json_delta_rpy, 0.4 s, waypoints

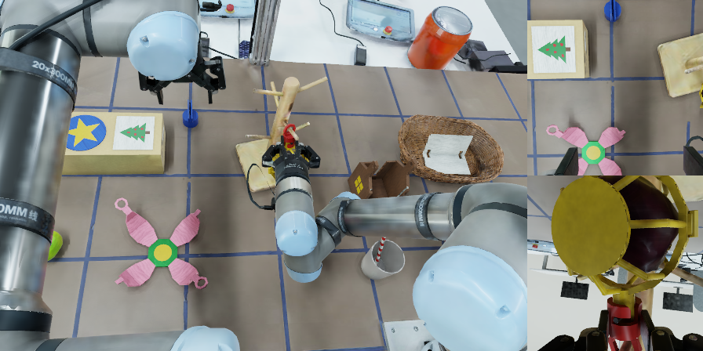R 525 -10 213, 94 -12 -33, 9 99 -12, 30. L 494 232 386, 5 -5 -100, 2 -100 5, 88. Camera 1 199 954, 49 -16 -86, -8 -99 14

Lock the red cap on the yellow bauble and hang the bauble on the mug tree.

{"right": {"position": {"x": 12.7, "y": 4.1, "z": -6.1}, "rotation": {"roll": -0.4, "pitch": -0.4, "yaw": -1.8}, "grip": 0.00}, "left": {"position": {"x": 0.0, "y": 0.0, "z": 0.1}}}
